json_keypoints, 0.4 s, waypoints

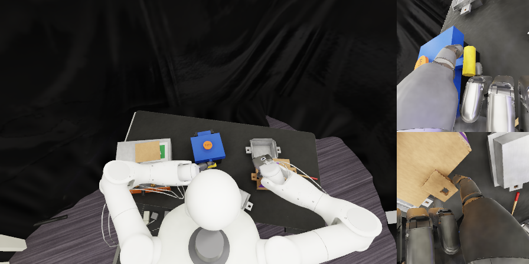R 392 -275 149, -1 -18 -98, -100 3 0, 38, tips -43 -75 204, -43 -125 202, -23 -72 106, -6 -78 95, 15 -80 89. L 421 -31 110, 36 -88 -30, -17 26 -95, 35, tips -46 77 199, -44 122 200, -18 76 104, 0 81 93, 21 83 87. Camera 10 32 1243, 48 1 -88, 2 -100 0
{"right": {"points": [393.3, -253.1, 267.4, 421.1, -275.8, 149.3, 363.2, -274.0, 149.5], "thumb": [-43.4, -75.1, 203.7], "index": [-42.5, -125.4, 202.1], "middle": [-23.3, -71.9, 106.0], "ring": [-5.5, -77.6, 94.7], "little": [15.2, -79.8, 88.6]}, "left": {"points": [377.9, 74.6, 146.6, 416.8, -24.3, 84.5, 425.8, -38.3, 136.4], "thumb": [-45.5, 76.9, 199.0], "index": [-43.9, 122.2, 199.8], "middle": [-18.2, 76.0, 103.9], "ring": [-0.2, 81.3, 92.9], "little": [20.6, 82.9, 86.8]}}

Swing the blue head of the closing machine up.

{"right": {"points": [393.1, -253.1, 258.9, 431.2, -276.5, 141.1, 354.4, -273.8, 140.8], "thumb": [-46.5, -67.6, 205.1], "index": [-44.6, -131.4, 202.8]}, "left": {"points": [376.7, 73.9, 181.0, 420.3, -25.1, 121.8, 432.3, -36.1, 176.5], "thumb": [-45.3, 77.5, 198.9], "index": [-43.9, 122.3, 199.8]}}
